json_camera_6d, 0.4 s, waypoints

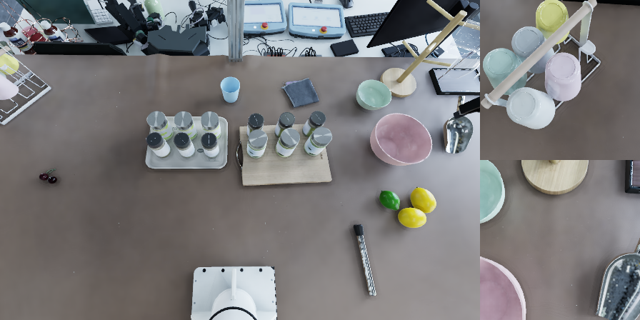R 742 -145 730, 0 24 97, 100 -6 2, 88. L -864 -211 668, -12 14 98, 99 -10 14, 88. Camera 814, 1 -34 -94
{"right": {"position": [0.742, -0.145, 0.730], "rotation": [-0.061, -0.969, 0.240, 0.998, -0.059, 0.018], "gripper": 0.088}, "left": {"position": [-0.864, -0.211, 0.668], "rotation": [-0.119, -0.985, 0.122, 0.985, -0.102, 0.138], "gripper": 0.088}}

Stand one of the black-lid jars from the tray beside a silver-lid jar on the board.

{"right": {"position": [0.706, -0.145, 0.719], "rotation": [-0.051, -0.968, 0.246, 0.999, -0.049, 0.015], "gripper": 0.076}, "left": {"position": [-0.864, -0.211, 0.668], "rotation": [-0.119, -0.985, 0.122, 0.985, -0.102, 0.138], "gripper": 0.088}}
